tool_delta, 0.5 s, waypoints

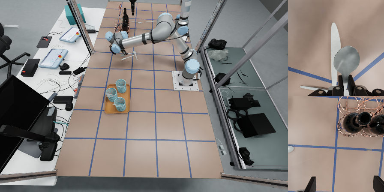R -88 701 1383, -3 100 4, -5 -4 100, 88. L -160 976 1083, 41 87 27, -50 -3 87, 12. Camera 1026, 4 87 49, 100 -4 0

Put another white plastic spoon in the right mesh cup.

L500494492500504500488
